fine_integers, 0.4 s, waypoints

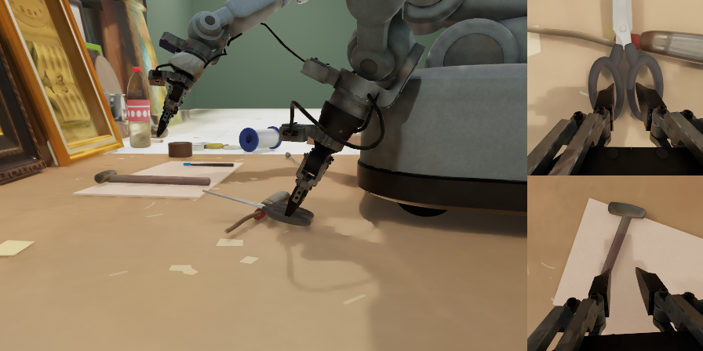R 530 63 122, 22 47 -86, 54 -79 -29, 29. L 138 304 20, 45 4 -89, 5 -100 -2, 24. Camera -32 979 215, 30 -93 -19, -95 -31 0
53031,6291,12224,-25950,-6988,-4863,2934,13785,30361,2022,-30290,-701,-7187,2380

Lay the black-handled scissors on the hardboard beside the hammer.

51960,2969,15565,-25134,-10244,-4196,2974,13707,30116,6882,-30340,-705,-7183,0
